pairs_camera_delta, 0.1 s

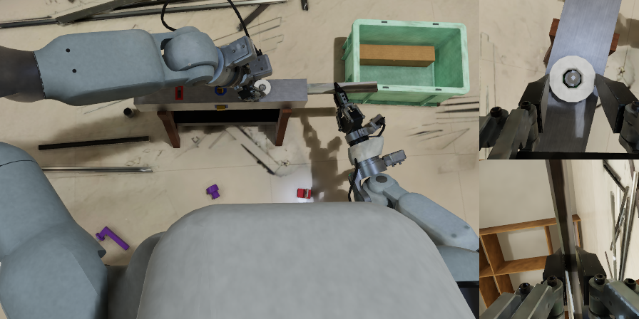R 247 -187 966, -34 -93 16, -8 20 98, 11. L 53 -180 928, 47 1 88, 28 95 -15, 41. Camera 1196, 0 -16 -99

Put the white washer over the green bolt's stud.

R: position x=+0 y=+0 z=+0 grip=-11 | L: position x=+1 y=+2 z=+8 rotation rx=-0.1 ry=+0.2 rz=+0.0 grip=-41
